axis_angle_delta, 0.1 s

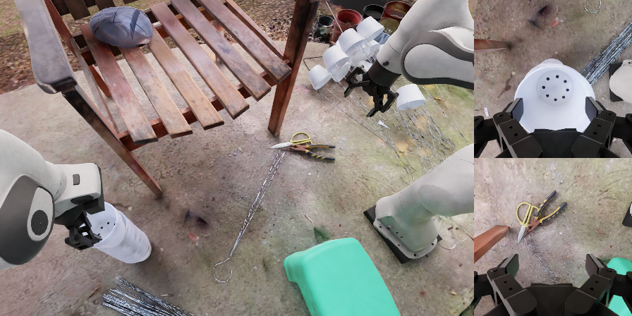R 320 -417 338, 2 19 -98, -98 -17 -5, 85. L 306 374 375, -2 0 -100, -99 14 2, 78. Camera 18 156 969, 42 -22 -88, -45 -89 0

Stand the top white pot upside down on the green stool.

right position: -1.5 3.9 1.1; rotation: 0.74 -0.05 0.67 10.2
left position: -1.5 -1.5 2.7; rotation: -0.03 -0.05 1.00 1.9; gripper: 7.8
